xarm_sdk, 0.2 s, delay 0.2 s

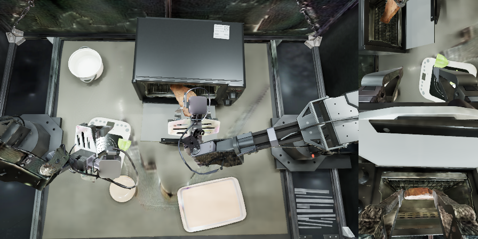R 93 -71 116, 76 3 -64, -3 100 2, 54. L -10 166 181, 48 -43 -77, -84 3 -54, 55. Camera -123 -2 870, 24 -4 -97, -1 -100 4
right.set_servo_cartesian([93.3, -70.9, 116.3, 178.6, 49.9, -179.3])
right.set_gripper_position(829)
left.set_servo_cartesian([-10.5, 166.0, 181.1, -144.9, -20.0, -105.6])
left.set_gripper_position(850)

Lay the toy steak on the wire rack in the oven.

right.set_servo_cartesian([182.8, -69.5, 95.7, 180.3, 49.9, -180.4])
right.set_gripper_position(198)
left.set_servo_cartesian([-10.5, 166.0, 181.2, -144.9, -20.0, -105.5])
